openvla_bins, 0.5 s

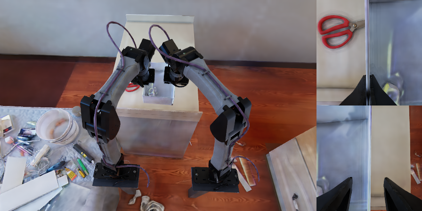R 77 -116 804, 3 11 99, 99 10 -4, 42. L -64 -109 831, 4 23 97, 100 3 -4, 3. Camera 1071, 0 -53 -85

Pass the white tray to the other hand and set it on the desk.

129 137 140 129 127 129 119 128 128 128 128 128 128 0
